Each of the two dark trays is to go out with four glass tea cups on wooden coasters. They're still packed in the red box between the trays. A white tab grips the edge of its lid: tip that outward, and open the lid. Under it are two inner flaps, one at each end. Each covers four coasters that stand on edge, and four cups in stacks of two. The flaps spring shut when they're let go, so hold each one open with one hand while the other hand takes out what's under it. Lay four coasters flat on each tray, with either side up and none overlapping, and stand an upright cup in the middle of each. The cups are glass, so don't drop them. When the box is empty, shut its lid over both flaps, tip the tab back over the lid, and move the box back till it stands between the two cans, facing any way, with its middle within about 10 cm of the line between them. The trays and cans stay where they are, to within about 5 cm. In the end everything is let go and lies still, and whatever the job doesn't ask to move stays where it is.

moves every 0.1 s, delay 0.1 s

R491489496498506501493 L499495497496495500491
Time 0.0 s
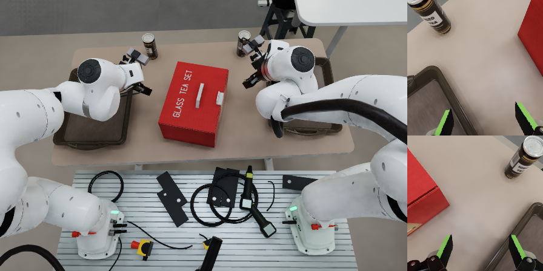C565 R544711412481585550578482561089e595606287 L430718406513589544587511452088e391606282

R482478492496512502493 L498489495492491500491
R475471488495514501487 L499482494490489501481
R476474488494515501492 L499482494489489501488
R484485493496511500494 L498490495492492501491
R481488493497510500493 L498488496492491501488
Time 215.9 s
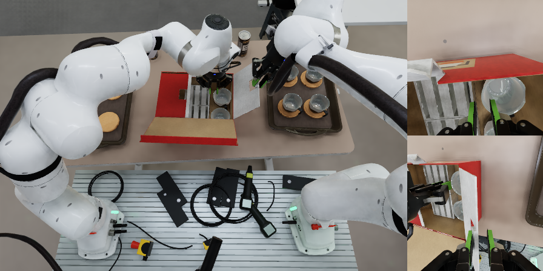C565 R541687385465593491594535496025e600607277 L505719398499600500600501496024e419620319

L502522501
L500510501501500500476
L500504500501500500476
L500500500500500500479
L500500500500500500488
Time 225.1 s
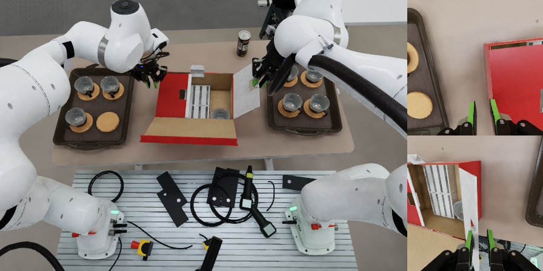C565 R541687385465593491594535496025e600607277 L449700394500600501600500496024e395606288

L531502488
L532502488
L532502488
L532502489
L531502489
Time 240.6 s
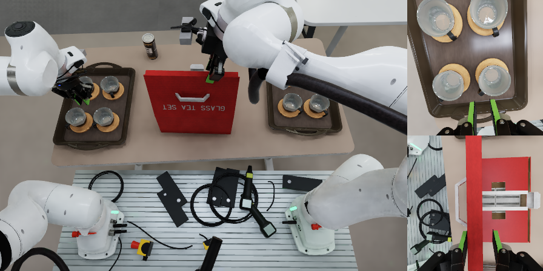C565 R500660375473596501504500600042e600606287 L386701377500600500600500499024e381611257

R502512532
R502513531
R501515529
R501517528
R501520526
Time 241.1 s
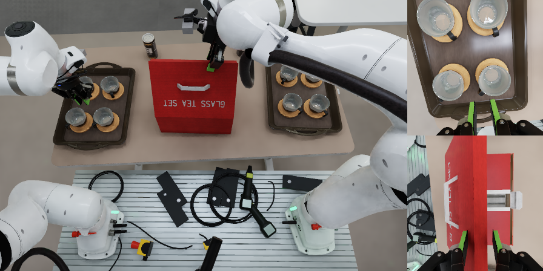C565 R501668391474597501504500600042e593606296 L386701377500600500600500499024e381611257

R501522525
R501524524
R500525522
R500527519
R500528517
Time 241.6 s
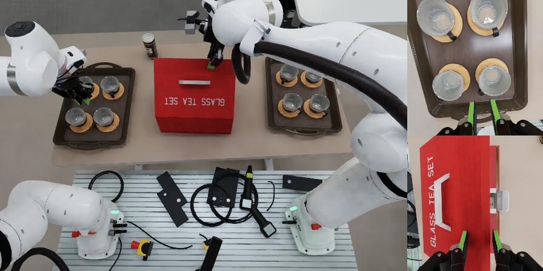C565 R501680403474597501504500600042e588607304 L386701377500600500600500499024e381611257

R500529515
R500530513
R500517507
R500515505
R500514503
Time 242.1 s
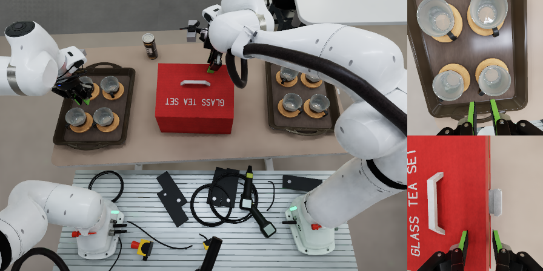C565 R501693410474597501504500600042e584609311 L386701377500600500600500499024e381611257

R500521505
R500514504
R500507502
R500506500
R500510500
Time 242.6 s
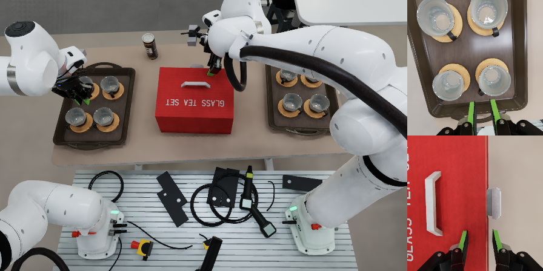C565 R501700411474597501504500600042e583610313 L386701377500600500600500499024e381611257

R500507501
R499505501
R500505501
R500507501
R500508501
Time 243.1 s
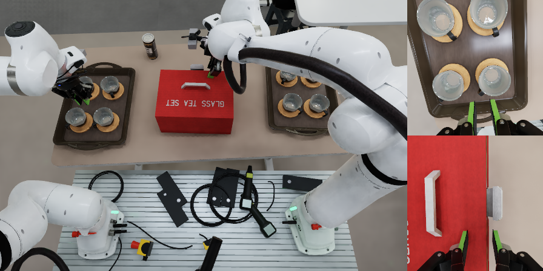C565 R501704411474597501504500600042e582610313 L386701377500600500600500499024e381611257

R499505501
R499502500
hold
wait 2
R496499512500501500507
R493497523500501500507
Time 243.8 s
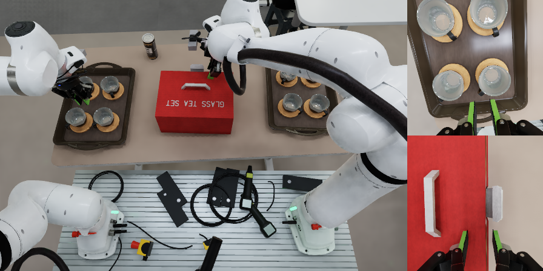C565 R501705412474597501504500600043e581611314 L386701377500600500600500499024e381611257

R481497522500501500506
R472497509
R469496494
R476496490
R489496485500500499491
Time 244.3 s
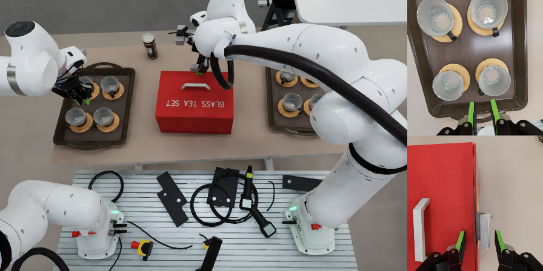C565 R490705416473596501505500600050e576614320 L386701377500600500600500499024e381611257

R495495480500500499491
R499495477500500500487
R500495478500500500494
R500485488500501501495
R500474495
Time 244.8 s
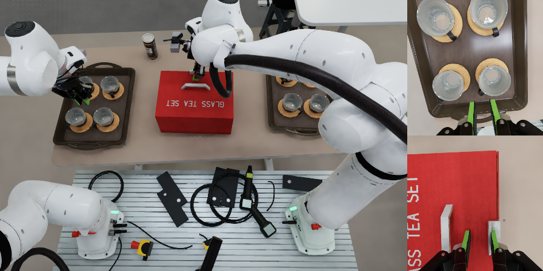C565 R487702407474596501504500600034e578611315 L386701377500600500600500499024e381611257

R500477489500500504500
R500490482500500506500
R500501480501500507500
R500500488501500504500
R500497491500500503494
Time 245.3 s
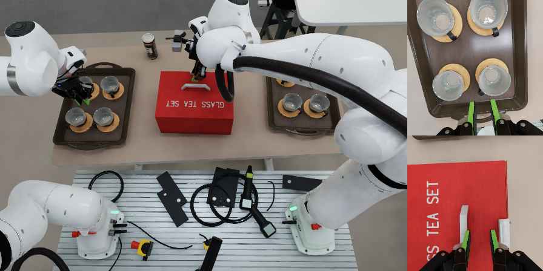C565 R487696401466594502505500600034e583609309 L386701377500600500600500499024e381611257

R500498492500500503494
R500499490501500503500
R500498490501500503500
R499498491
R500499493500500503500
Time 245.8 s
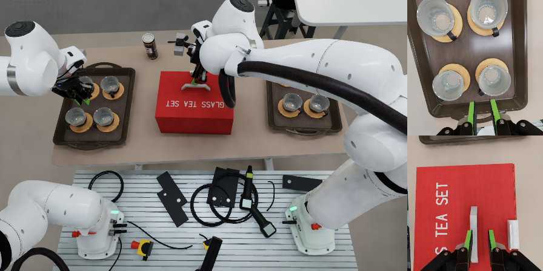C565 R486696396462592502505500600028e585608305 L386701377500600500600500499024e381611257

R500499493
R501499495
R500498498
R500498500
hold
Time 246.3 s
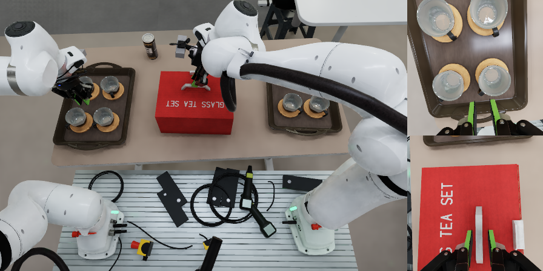C565 R486696394460592502505500600028e586607304 L386701377500600500600500499024e381611257

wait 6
R500508498
R500516497499500501500
R499521498
R498519501
R498510501501500500472
R499503500501500500472
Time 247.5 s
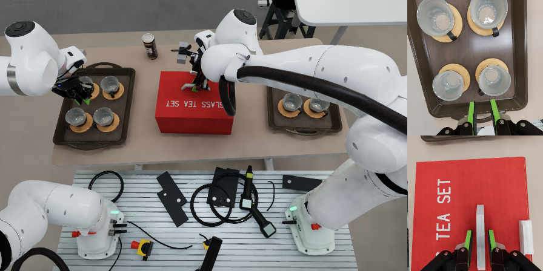C565 R486703394459591501505501600027e585607305 L386701377500600500600500499024e381611257

R500500500500500500476
R501500500500500500486
R500500500500500500488
R500500500500500500488
R501492507500499500488
R501484514
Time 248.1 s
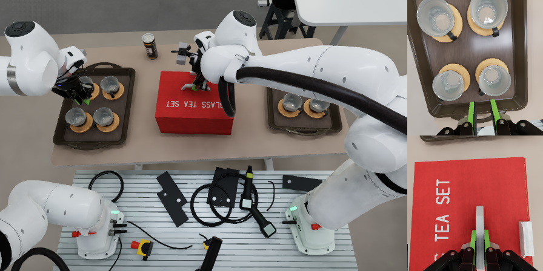C565 R486703394459591502505500600013e585608306 L386701377500600500600500499024e381611257

R501486527
R499493534500498500490
R499502537
R498499537500498501490
R498495536
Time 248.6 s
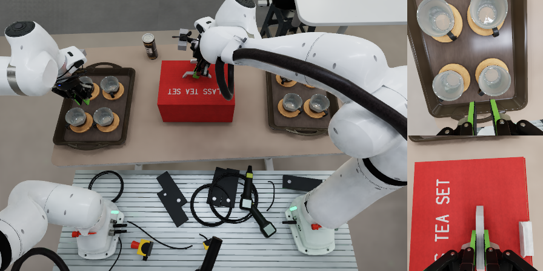C565 R487700408460592501503500600013e580610313 L386701377500600500600500499024e381611257

R498495535500498501490
R499498536
R498498536500498500490
R498497536
R498496536500498501490
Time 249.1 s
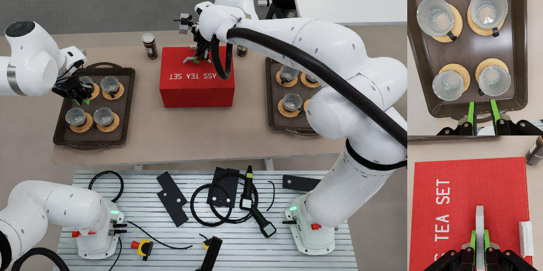C565 R487700426459591500500500600013e575616325 L386701377500600500600500499024e381611257

R499497536
R499497535
R497497536
R496497536
R498498536
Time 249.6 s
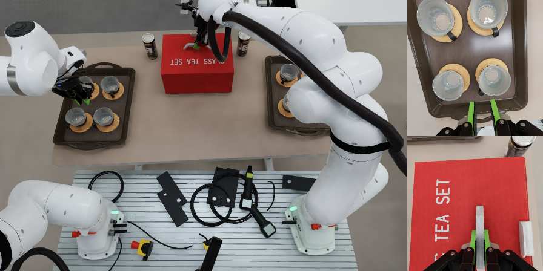C565 R487700444459591499499500600013e570626337 L386701377500600500600500499024e381611257

R499498534
R498497522
R497496517
R498497515
R499497518
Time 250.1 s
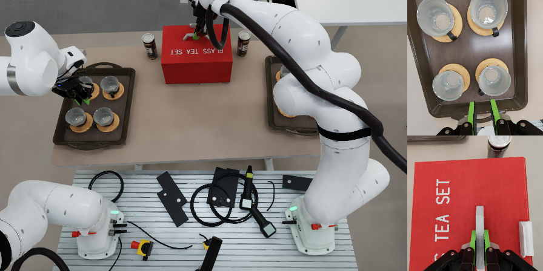C565 R487700456459591499499500600013e566637348 L386701377500600500600500499024e381611257

R499499516
R497497510
R498499506
R499503504
R499505504
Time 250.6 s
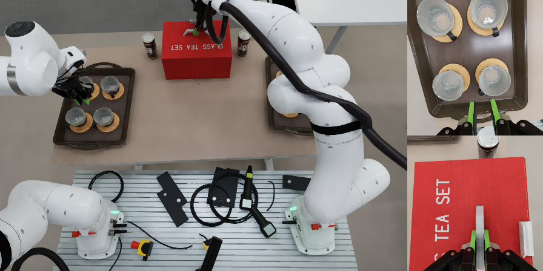C565 R487701462459591499499501600013e565644353 L386701377500600500600500499024e381611257

R498504505
R498503505
R499503503
R499502502
R499502502
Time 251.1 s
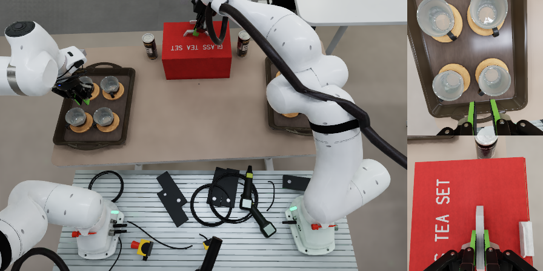C565 R487703463459591499499500600013e565646354 L386701377500600500600500499024e381611257

R499502502
R499502502
R499502502
R499502501
R499502501
R500502501
R500502501
R500502500
R500502500
R500502500
R500502500
R500503500500500499528
R500503500500500499528
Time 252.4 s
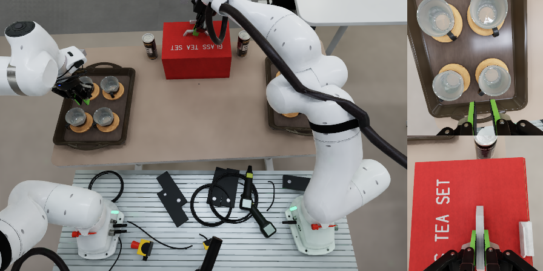C565 R486703463459591499499500600014e565646354 L386701377500600500600500499024e381611257

R500487500500500499527
R500465499500500500518
R510462491499499500508
R518471484
R523484479
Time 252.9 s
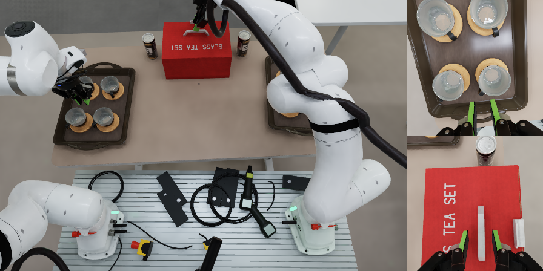C565 R488693462459591499498500600041e566645354 L386701377500600500600500499024e381611257

R522486478
R514493485
R512495489
R511494489
R514491486
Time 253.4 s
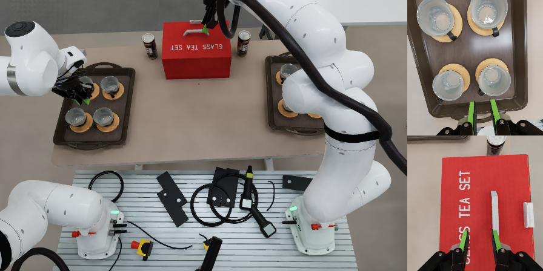C565 R497689455459591499498500600040e571631345 L386701377500600500600500499024e381611257

R511492489
R507496492
R506497494
R507494493
R507493493
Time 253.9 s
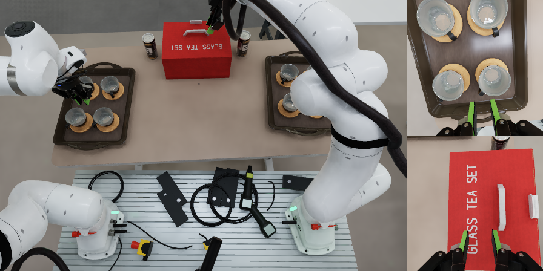C565 R501687451459591499498500600040e574626341 L386701377500600500600500499024e381611257

R506496493
R506497493
R506495494
R503496496
R501497497
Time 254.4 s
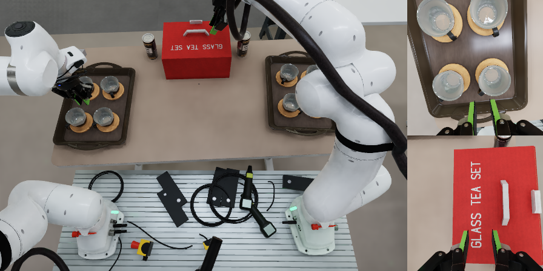C565 R504685449459591499498500600040e576624338 L386701377500600500600500499024e381611257

R500499498
R500498498
R500497498
R500498498
R501498498
hold
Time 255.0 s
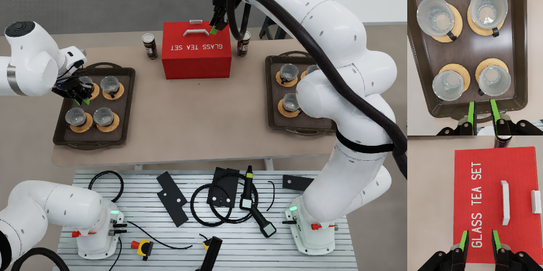C565 R504685449459591499498500600040e576623338 L386701377500600500600500499024e381611257

hold
hold
hold
hold
hold
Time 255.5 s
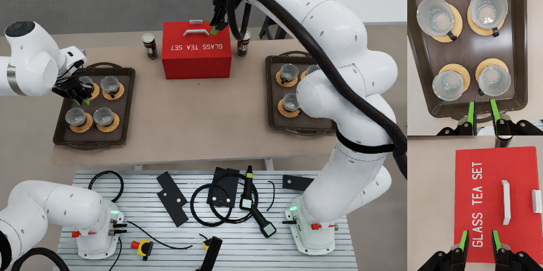C565 R504685449459591499498501600040e576623337 L386701377500600500600500499024e381611257

hold
hold
hold
hold
hold
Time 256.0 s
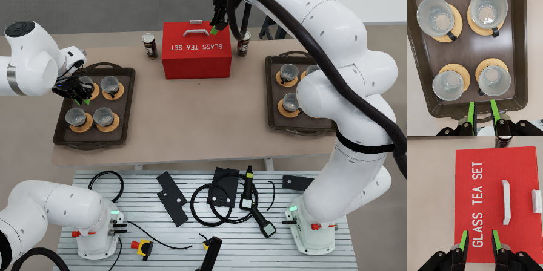C565 R504685448459591499498501600040e576623337 L386701377500600500600500499024e381611257

hold
hold
hold
hold
hold
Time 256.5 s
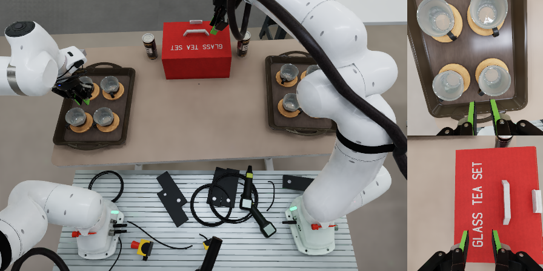C565 R504685448459591499498501600040e576623337 L386701377500600500600500499024e381611257

done
